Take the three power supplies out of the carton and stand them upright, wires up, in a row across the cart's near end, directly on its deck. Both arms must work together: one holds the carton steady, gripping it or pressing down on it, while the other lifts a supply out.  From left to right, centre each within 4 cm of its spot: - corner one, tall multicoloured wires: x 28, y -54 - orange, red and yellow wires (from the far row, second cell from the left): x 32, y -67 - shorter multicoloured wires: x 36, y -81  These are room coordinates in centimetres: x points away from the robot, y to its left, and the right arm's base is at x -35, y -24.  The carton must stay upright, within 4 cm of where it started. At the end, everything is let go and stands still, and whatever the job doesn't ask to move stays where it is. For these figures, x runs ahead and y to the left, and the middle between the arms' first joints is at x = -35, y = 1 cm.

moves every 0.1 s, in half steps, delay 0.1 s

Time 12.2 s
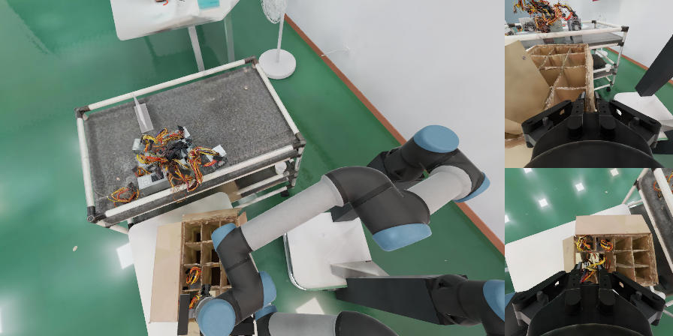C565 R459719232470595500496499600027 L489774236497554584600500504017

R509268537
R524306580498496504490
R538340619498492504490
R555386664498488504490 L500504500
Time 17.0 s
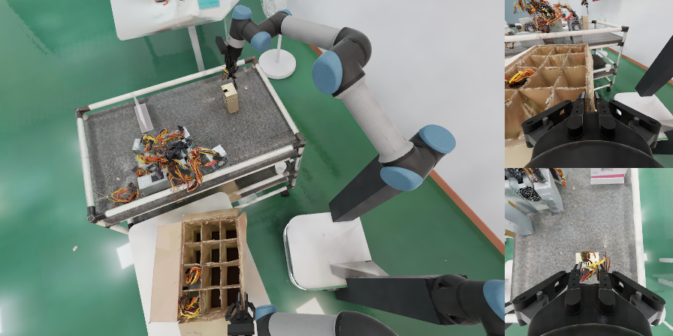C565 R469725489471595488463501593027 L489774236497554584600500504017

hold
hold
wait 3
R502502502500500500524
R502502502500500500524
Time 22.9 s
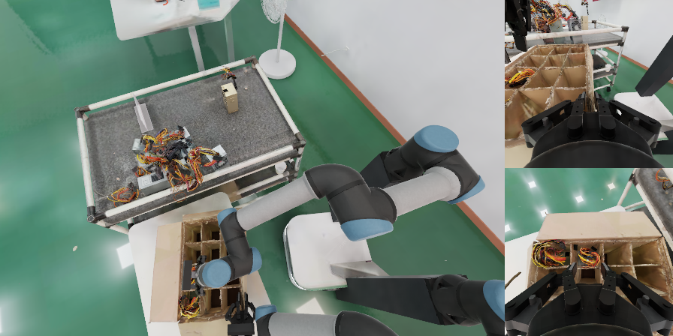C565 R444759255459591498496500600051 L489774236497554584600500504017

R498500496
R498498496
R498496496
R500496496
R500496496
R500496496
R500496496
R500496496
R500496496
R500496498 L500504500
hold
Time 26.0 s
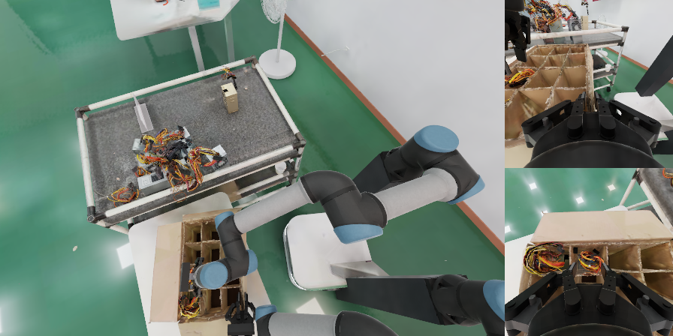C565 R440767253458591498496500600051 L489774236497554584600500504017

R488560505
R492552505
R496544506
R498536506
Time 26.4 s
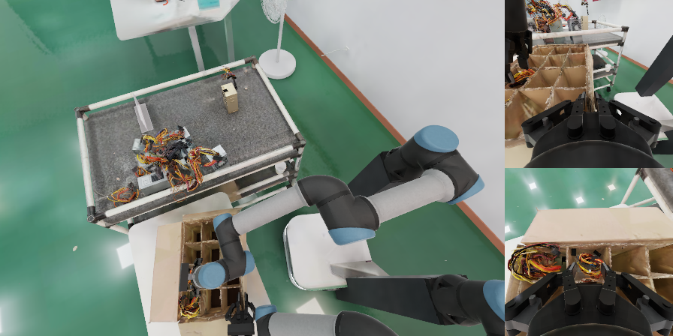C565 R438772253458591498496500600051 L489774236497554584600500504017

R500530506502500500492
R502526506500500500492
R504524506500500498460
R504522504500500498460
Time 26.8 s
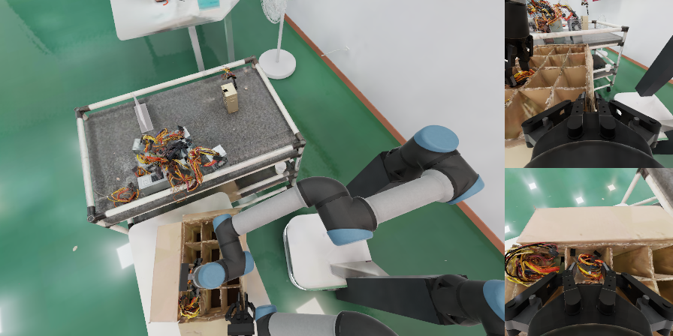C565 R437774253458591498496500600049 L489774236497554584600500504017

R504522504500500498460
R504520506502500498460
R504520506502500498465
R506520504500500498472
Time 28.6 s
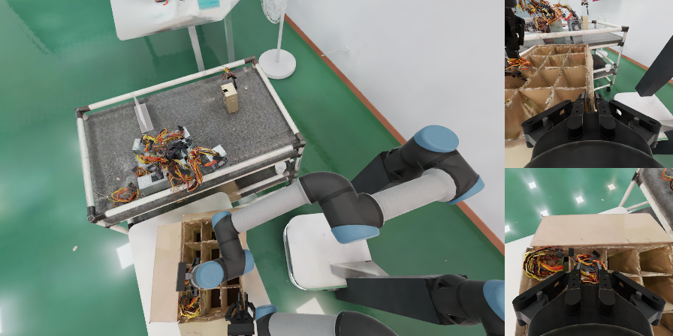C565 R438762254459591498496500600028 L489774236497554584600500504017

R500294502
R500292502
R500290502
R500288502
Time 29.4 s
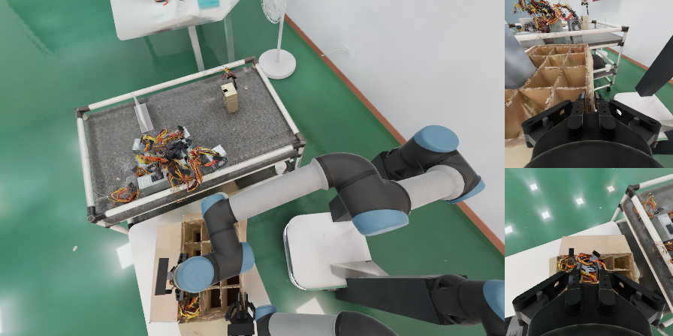C565 R438715254459591498496500600028 L489774236497554584600500504017

R521304540500498502490
R537322567500494502490
R562364611500492502490
R584404646500488502490
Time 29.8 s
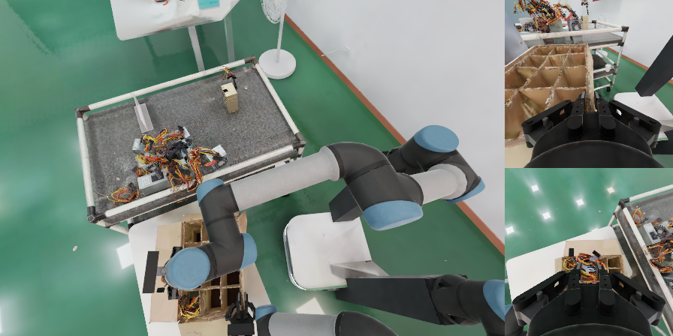C565 R440692257459591498495500600028 L489774236497554584600500504017

R600440673500486502490
R613466690500484502490
R618480699500484500490
R622488703500484500490
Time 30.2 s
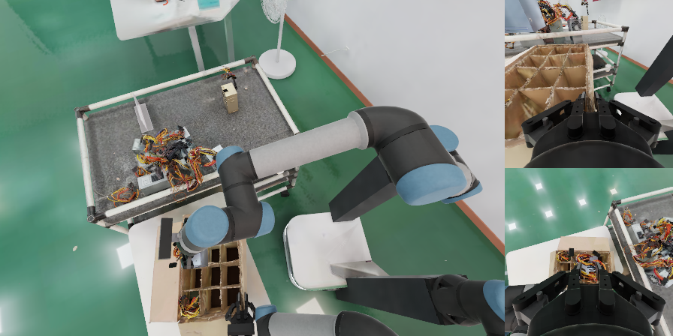C565 R450683276459591496490500599028 L489774236497554584600500504017

R624492703500484500490
R624494705500484502490
R624496705500482502490 L500504500
R624496705500482502490
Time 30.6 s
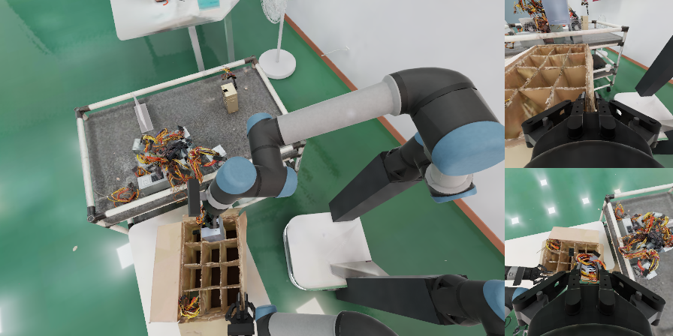C565 R465682301460591493483500599028 L489774236497554584600500504017

R622496703500482502490
R622496703500484502490
R618498705500484502490
R614500708500484502490
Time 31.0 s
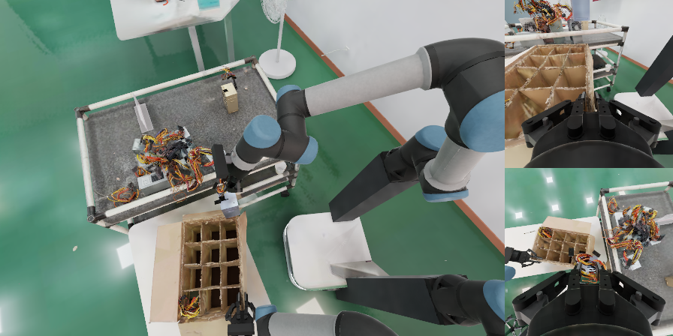C565 R479682326460591490476500597028 L489774236497554584600500504017

R603502712500486502490
R593504715500486502490
R579506720500486502490
R568508723500488500490 L500502500
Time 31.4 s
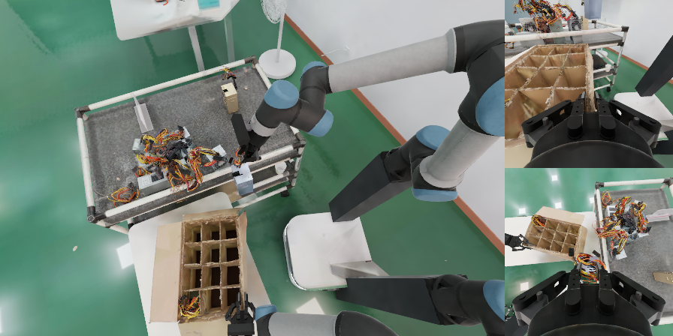C565 R492683351461591487470500595028 L489774236497554584600500504017

R552512728500490500490
R538514731500490500490
R520518732500492500490
R504520733500494500490
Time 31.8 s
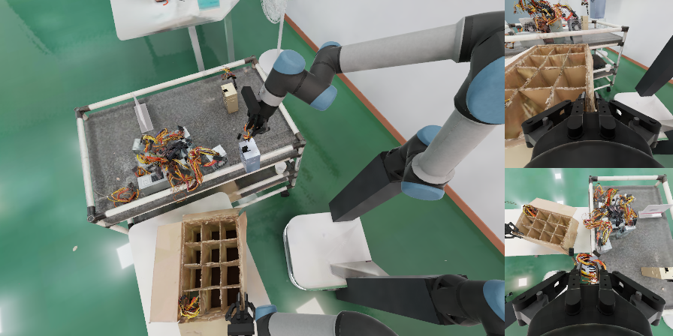C565 R498684378461591486465500594028 L489774236497554584600500504017

R484524733
R470528732
R456530731
R448532731
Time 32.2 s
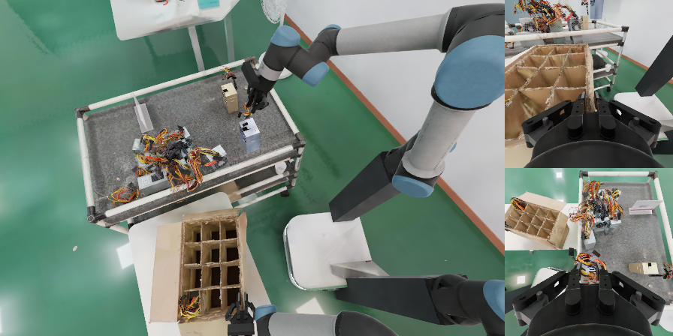C565 R497686406462591485463500593028 L489774236497554584600500504017

R442534728
R440536726
R443556711
R446574693
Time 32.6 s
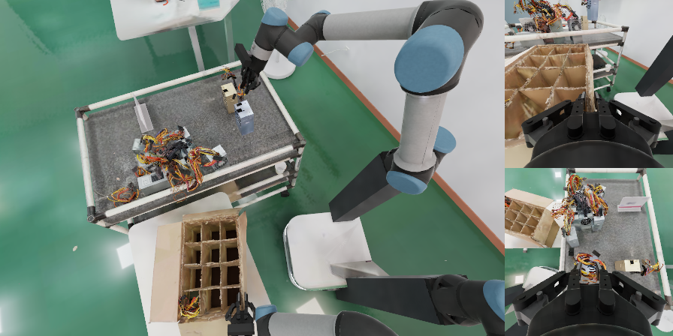C565 R490690433462591485463500593028 L489774236497554584600500504017

R460604648
R470630608
R483638567
R491640537
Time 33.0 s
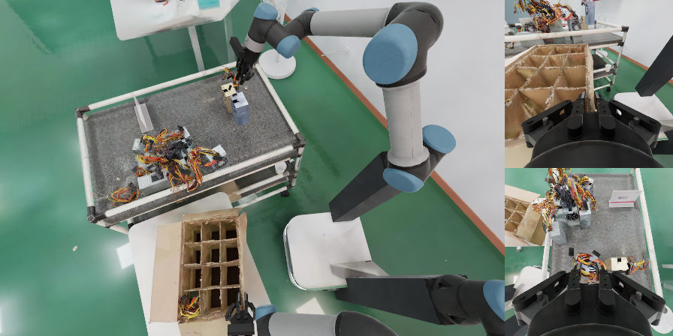C565 R484701452462591485463500593028 L489774236497554584600500504017

R497620520
R499602510
R500578504
R502560502
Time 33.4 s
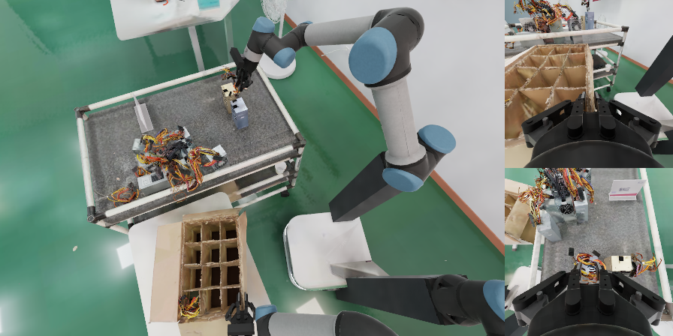C565 R483715456462591485463500593028 L489774236497554584600500504017

R502544502
R502534502
R502524502
R502516500 L500504500
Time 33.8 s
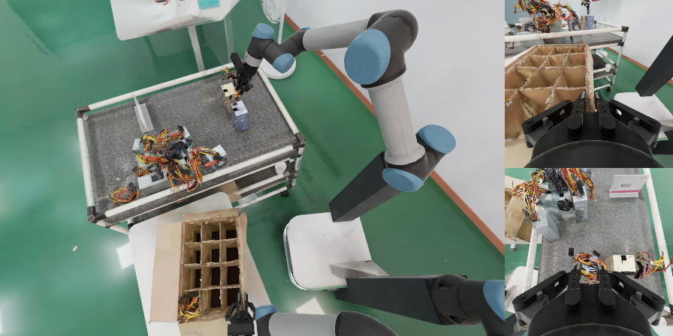C565 R483721456462591485463500593028 L489774236497554584600500504017

R502512500
R502508500
R502508500
R502506500
R502506500
R502506500
R502506500
R502506500
R502506500
R502504500 L500502500
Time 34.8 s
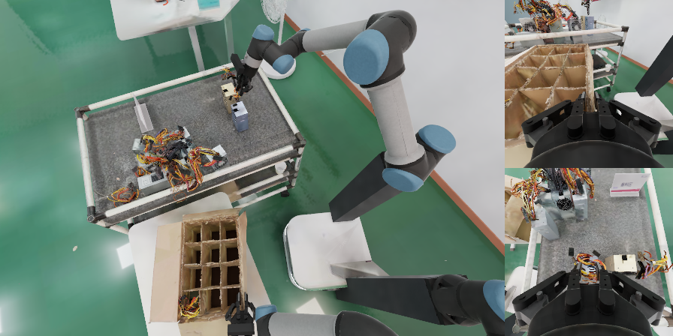C565 R483722456462591485463500593028 L489774236497554584600500504017

hold
hold
R502502500500498500523 L500502500498502500525
R500502500500498500523 L500502500498502500525
R500500500500498500523 L500500500498502500525
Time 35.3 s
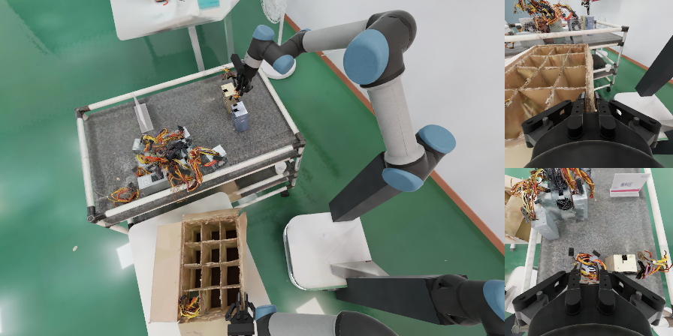C565 R483722456461591485463500593028 L489774236497554584600500504017

R500500500500500500523 L500500500498502500525
R500486500500500500523 L500484500500500500519
R500470500500500500508 L498468500
R500432498 L498430502
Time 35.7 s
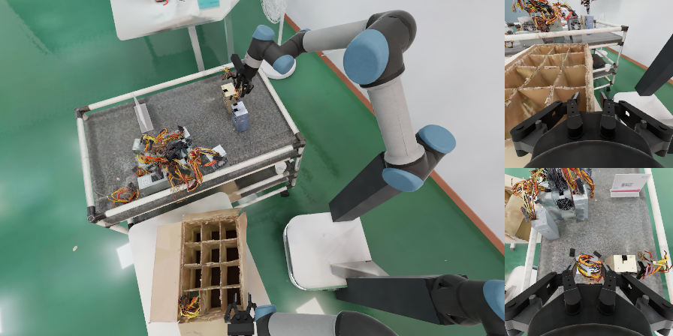C565 R483722456461591484463500593051 L489774236497554584600500504042

R500396500 L498396502
R501368482500508498500 L490382499498494500500
R502352466498514496500 L484378497498486500500
R507372432499526492500 L476400496496478498500
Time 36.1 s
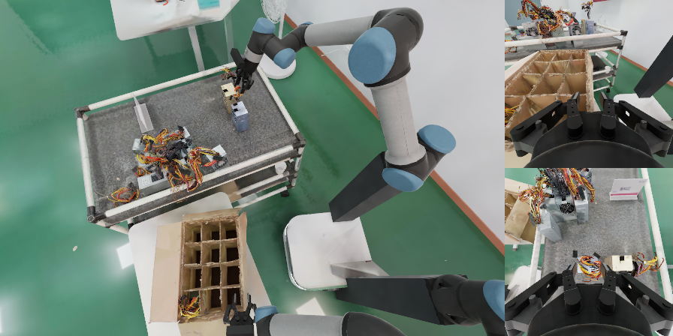C565 R484713455462591484463501593051 L489765236496554584600499505042

R509398402497536488500 L472420494496474498500
R513434373497548484500 L468442494496470496500
R516464353495556482500 L468458494494468496500
R517482341495562480500 L466468494494466496500
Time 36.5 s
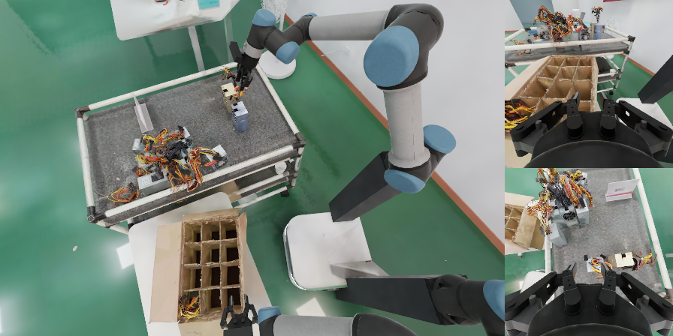C565 R485701445464593488477504597051 L486755235489555582599498515042

R518494335495564480500 L464474493494464496500
R518498333495566480500 L464480495494464498505
R518502331495566480500 L462482495494464498505
R518502331495566480500 L464486495494464498506
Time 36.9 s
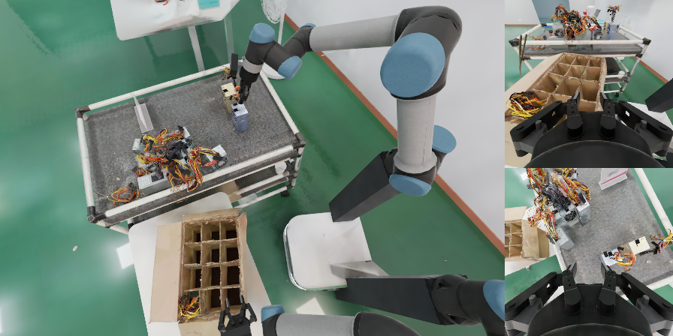C565 R487701426471595494503507600051 L482753234478558579596496529042

R520504331496566478500 L464490495496464496506
R518506331496566478500 L466492494496464496500
R518508329495568480500 L468496494496464496500
R518514325495568480500 L468498494494464496500
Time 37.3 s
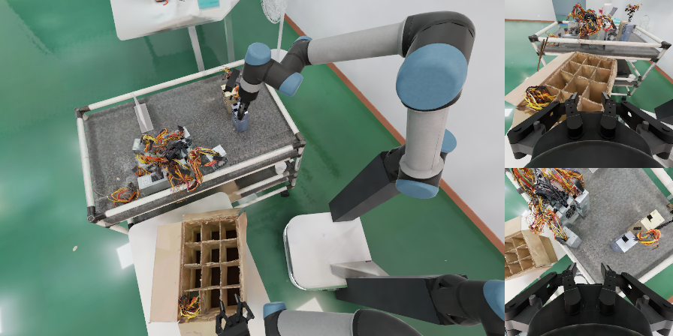C565 R489703406479598499531508595051 L478751233467560573590496544048

R516518323495568480500 L468498496494464496500
R515526317495568482500 L468500496494464494500
R513530312495568482500 L470500496494464494500
R512542306495568484500 L470500496496464494500
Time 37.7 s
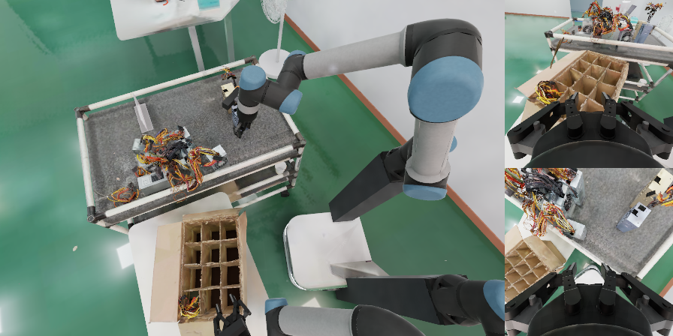C565 R491705385488599501558506582051 L474751232458562566582495557048

R510552300495568484500 L470500494496464496500
R504566294495568486500 L470498494496464496505
R501576290495568488500 L470498494494464496505
R495588291497566490500 L470498494494464496506
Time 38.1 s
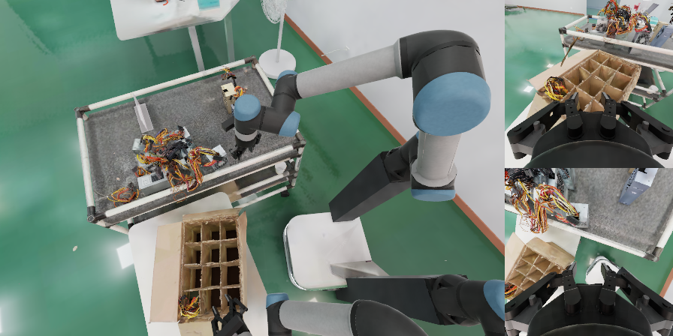C565 R492712362495600502579503562051 L470751231450564558572494569048

R491598293497564492500 L468498494494464496506
R484610296498560494500 L468494494494464496500
R480618300498558498500 L466492494494464496500
R478622302500556498500 L466490494494464496500
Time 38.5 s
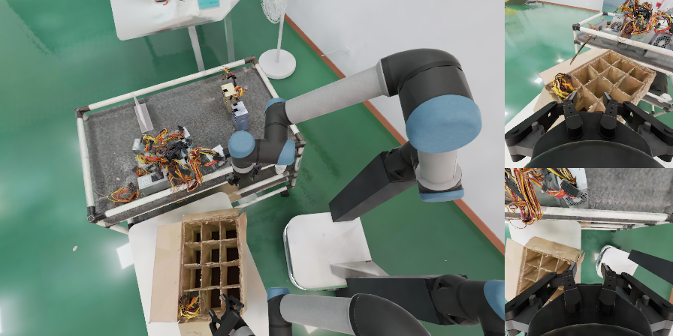C565 R492724337499600501592500538051 L466752230443566548561494579054

R478626304500554500500 L466490494494464496500
R479636320500550500500 L468490494496464496500
R479644336500544500500 L468490496496464496500
R485640373500534500500 L468490494496464496500
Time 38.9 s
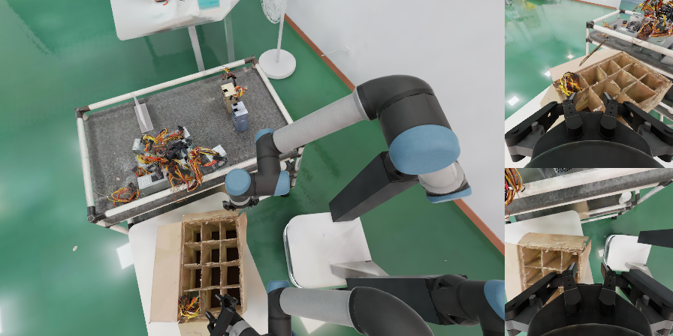C565 R489739315500600501599500516051 L463752229438569538548495588054

R489634407500524502500 L466488494494464498500
R492612439500514502500 L466488494494464498505
R495592464500508502500 L464486493494464498505
R496566478 L464486495494464498506
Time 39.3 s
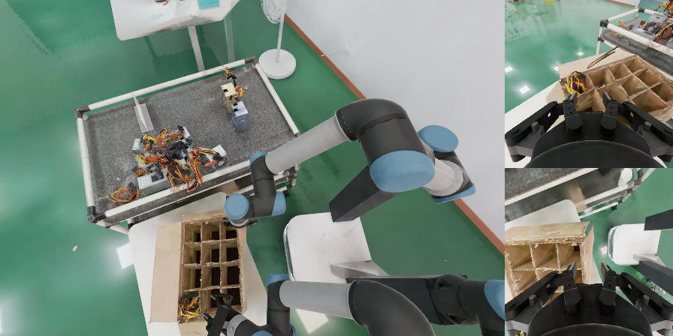C565 R488756302500600501600500505051 L459752228435571527534496594054

R497548486 L462486495494464498506
R497532490 L462486495494464496500
R499522492 L462486493494466496500
R498514494 L464486493494466496500
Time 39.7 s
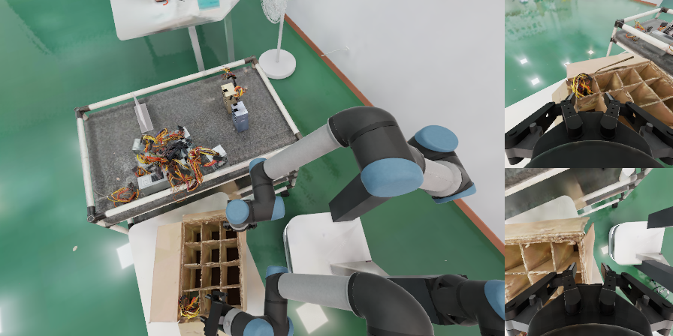C565 R488763301500600501600500504051 L455752227433572515519497598060

R498506494 L464486493494468496500
R496502494 L470488496496472498500
R496500494 L474490496496476498500
R496498494 L480492499498482498500
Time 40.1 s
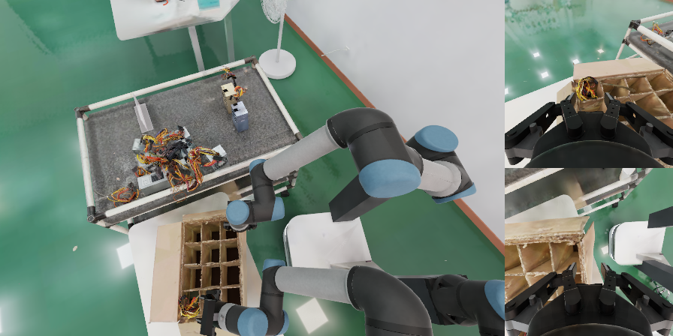C565 R488764301500600501600500504051 L451751226433574505505499600060

R498498494 L484494499498486498500
R498498496 L488496499498490498500
R498498496 L492498499498492498500
R498498496 L494498502
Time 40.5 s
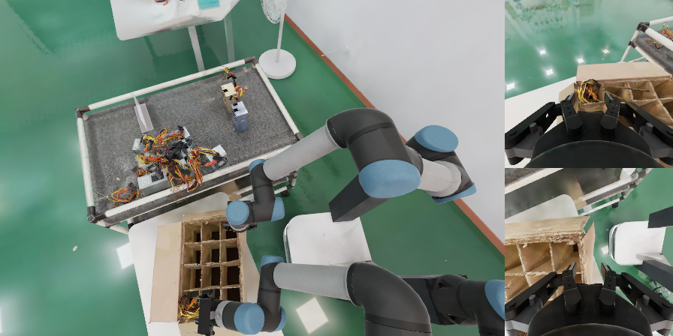C565 R487764301500600501600500504051 L449750226433574500499499600060

R498498496
R498498496
hold
hold
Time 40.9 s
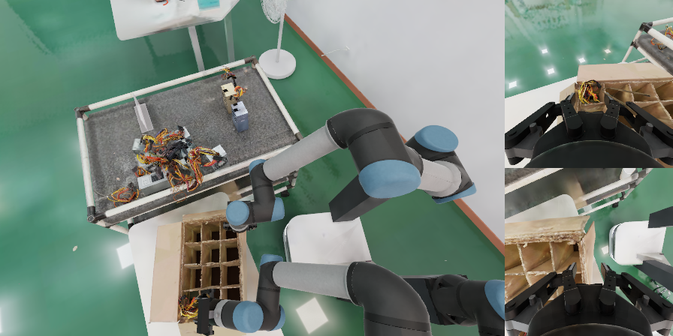C565 R487764300499600501600500504051 L449750226433574498497500600060

hold
hold
hold
hold
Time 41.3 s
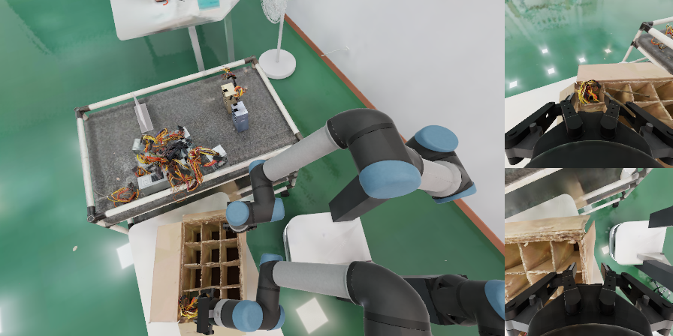C565 R487764300499600501600501504051 L449750226434575498497500600060

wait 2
R500514502 L492510497
R500528502 L486520497
R500546502 L470540494
R500560502 L461558491
R498562502 L453566491
R498560502 L448568492
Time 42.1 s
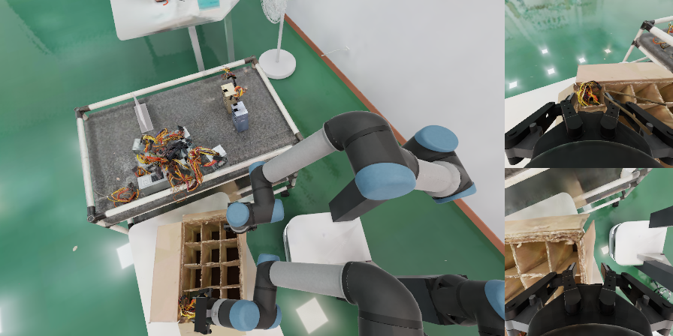C565 R488769300500600501600500504051 L446754226433574498497500600060

R498550502 L450564492
R498540502 L452560495
R498528502 L458552495
R496522502 L462546495
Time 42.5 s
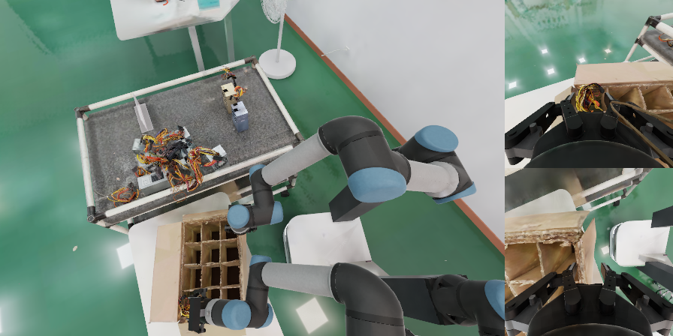C565 R488775300500600501600500504051 L439761225433574498497500600060

R496514500500500500460 L470538496
R496508500500500500460 L476530494
R496506502500500500460 L482524495
R498504502 L488520495
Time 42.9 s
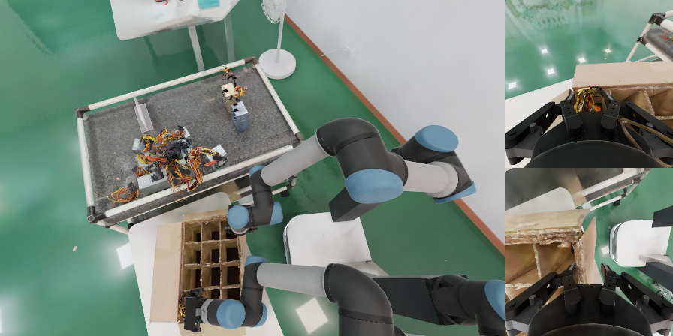C565 R487777300500600501600500504047 L435765225433574498497500600060

R498502502500500500460 L492514495500500500482
R500502502500500500473 L496512496500500500482
R502498502500500500479 L498510496500500500460
R502498502500500500479 L500508496500500500460
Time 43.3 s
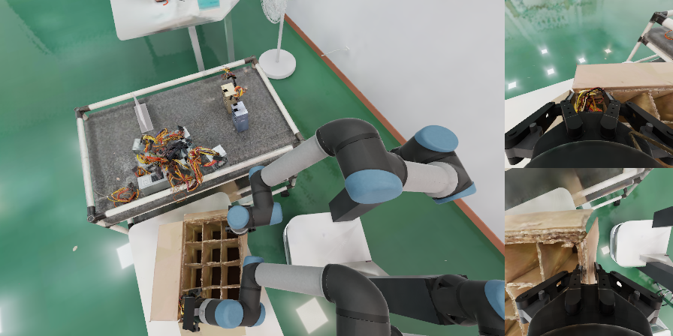C565 R487778300500600501600500504021 L434767225433574498497500600054

R502498502500500500479 L502508496500500500460
L502506496500500500460
L502506496500500500470
L502506496500500500470
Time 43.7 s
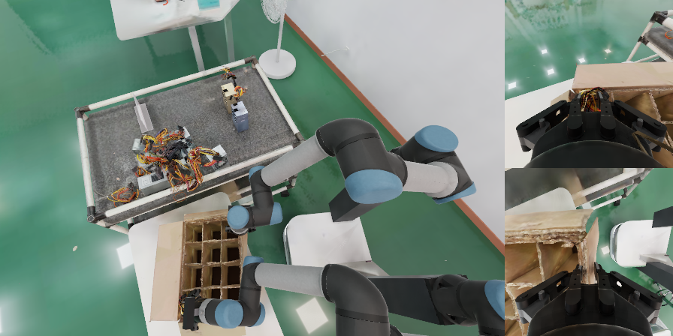C565 R487778300500600501600500504021 L434767225433574498497500600029

L502506496500500500470
L502506496
L502506498
L502506498
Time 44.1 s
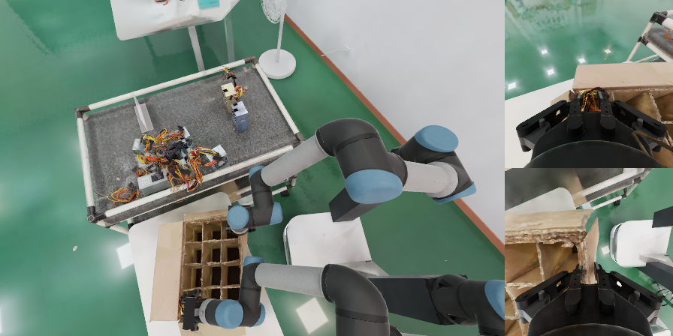C565 R487778300500600501600500504021 L434767225433574498497500600029

L502506498
L502506498
L502506498
R502500502 L502506498
L502506498
L502506498
L502506498
L502506498
L502506498
R502500502 L502506498
R502500502 L504506498
R502502502 L504506498
L504506498
L504506498
L504506498
L504506498
L504506498
L502490498
L502474498
L502440498
L502404498
L498360500
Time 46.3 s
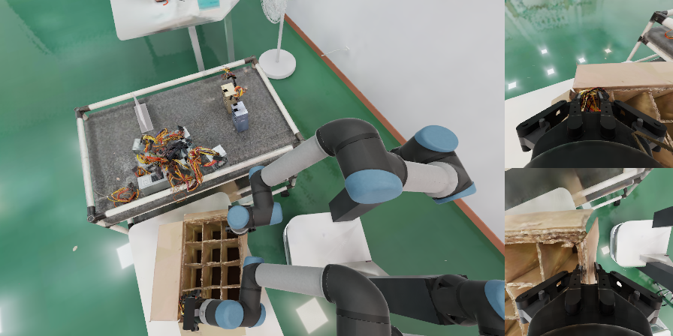C565 R487778300500600501600500504021 L434766225433575498497500600029

L496326500
L496302500
L496288500
L496280500
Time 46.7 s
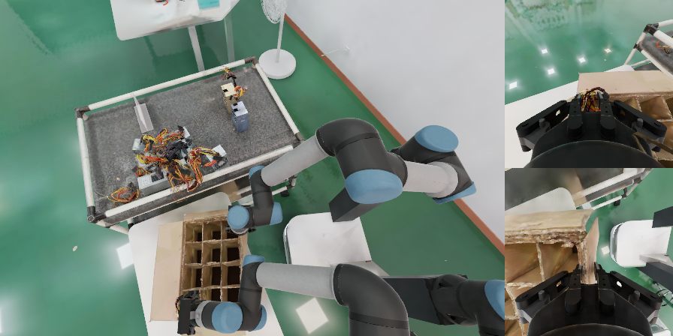C565 R487778300500600501600500504021 L434749225434575498497500600029

L496276500
L498276500
L498276500
L498276500
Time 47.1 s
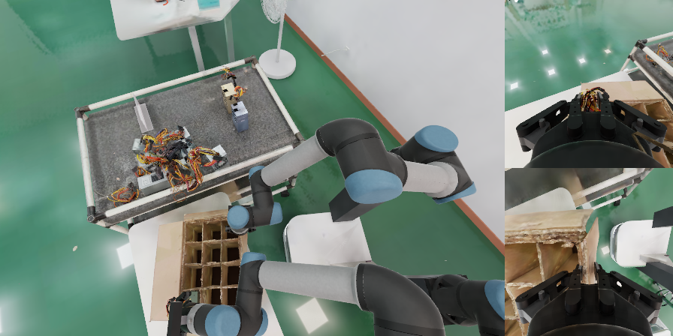C565 R487778300500600501600500504021 L434725225434575498497500600029

L500276500
L498288500
L498300500
L498330500
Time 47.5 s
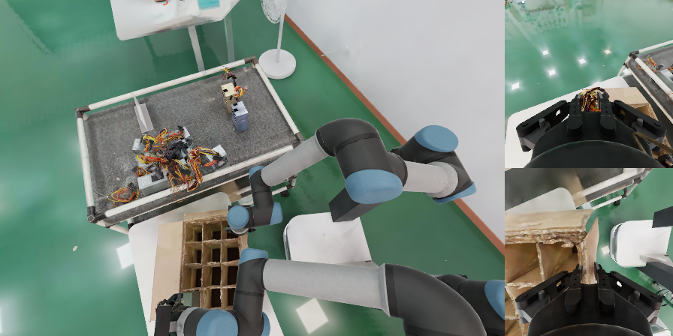C565 R487778300500600501600500504021 L434702225434575498497501600029

L498356500
L498388500
L498412500
L498430500
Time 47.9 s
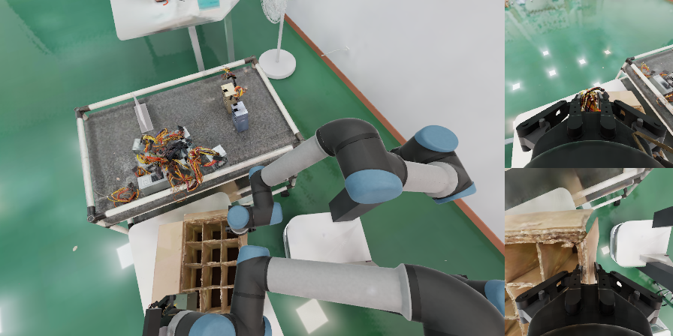C565 R487778300500600501600500504021 L434686225434575498497501600029

L498442500
L498452500
L498460500
L498466500
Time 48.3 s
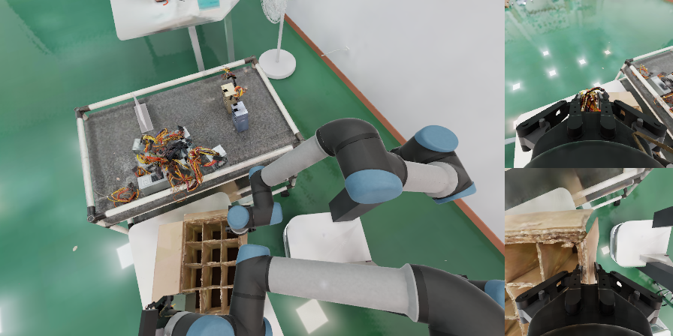C565 R487778300500600501600500504021 L434682225434575498497501600029

L498470500
L498474500
L500482500
L500490498
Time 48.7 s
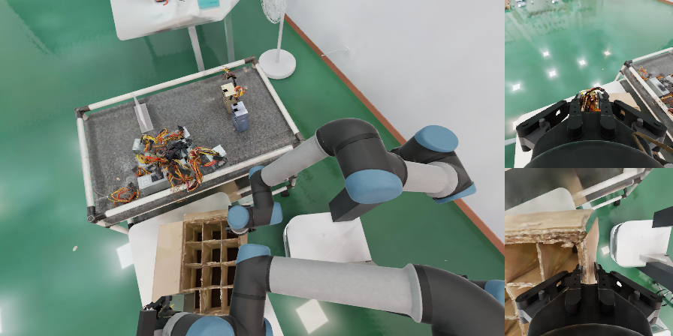C565 R487778300500600501600500504021 L434679225433575498497500600029

hold
hold
L500504500
L500506500
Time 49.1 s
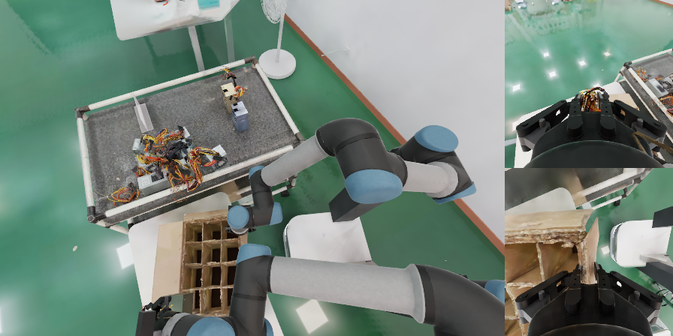C565 R487778300500600501600500504021 L434677225433574498497500600029

L500506500
R502502502500500500521 L507504513
R502500502500500500521 L512502525
R502500502500500500521 L521498542
R502500502500500500521 L528496556
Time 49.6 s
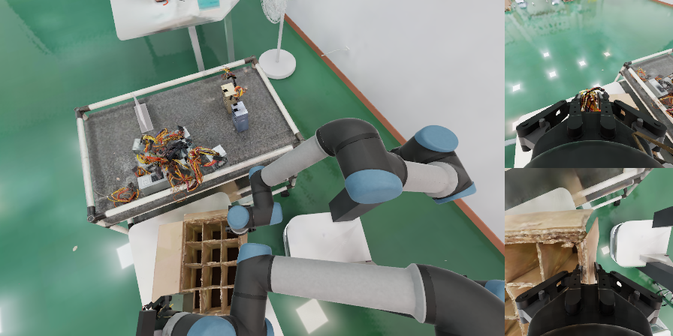C565 R487778300500600501600500504021 L434677225433574498497500600029

R502484502500500500521 L531494566
R500468502500500500506 L535494571
R502432504 L535494573
R504400506 L537494575
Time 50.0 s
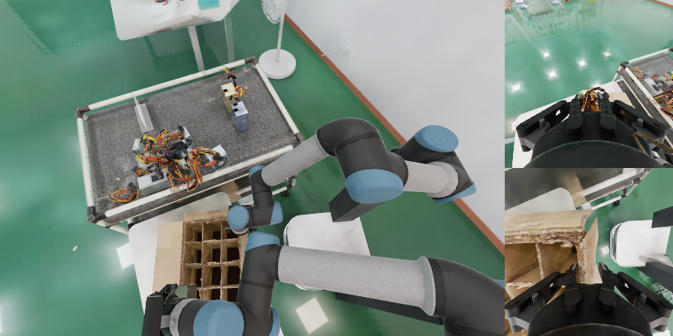C565 R488777300500600501600500504042 L438676232433574498497500600029

R520384531 L539494577
R538378555 L539494577
R567394595 L544494589
R593410629 L549492600500504498490
